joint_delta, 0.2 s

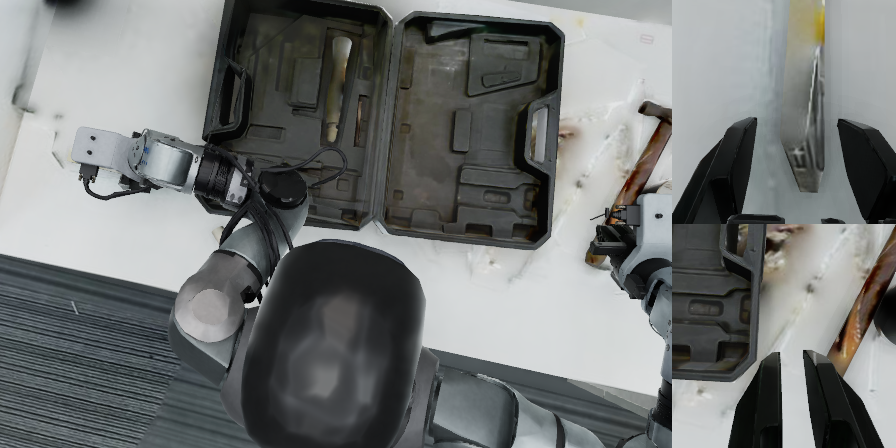R joints 12 -85 -44 -15 81 70 16, 245 -300 149, 54 13 -83, 22 -98 -1, 11. L joints -73 0 88 -21 44 71 18, 170 384 27, -6 57 -82, 100 8 -2, 47. Camera 95 22 797, 10 3 -99, 27 -96 -1

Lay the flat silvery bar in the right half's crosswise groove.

R500500500500501500500499 L501491502517485471503499
